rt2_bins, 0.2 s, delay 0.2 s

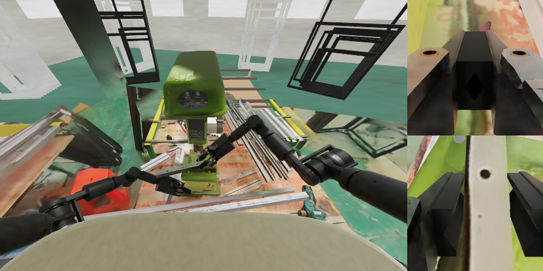R 518 16 278, -21 72 -67, 96 28 0, 28. L 461 95 46, -2 -76 -64, -100 4 -1, 0. Base. Camera 116 1 870, 72 0 -70, 0 -100 0

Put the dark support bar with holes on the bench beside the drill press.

0 122 103 127 127 130 104 255 132 132 130 137 127 122 117 128 128 128
